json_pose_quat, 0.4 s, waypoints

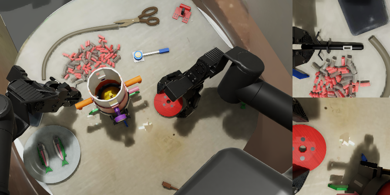R 299 -157 5, 0 50 -86, 100 0 0, 95. L 497 69 26, -1 -35 -94, 30 -89 33, 12. Camera 182 20 1005, 17 -13 -98, -61 -79 0
{"right": {"position": [0.299, -0.157, 0.005], "rotation": [0.184, -0.682, -0.684, -0.183], "gripper": 0.095}, "left": {"position": [0.497, 0.069, 0.026], "rotation": [0.177, 0.973, 0.147, -0.032], "gripper": 0.012}}

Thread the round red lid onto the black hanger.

{"right": {"gripper": 0.055}, "left": {"position": [0.507, 0.069, 0.072], "rotation": [0.183, 0.973, 0.142, -0.008], "gripper": 0.000}}
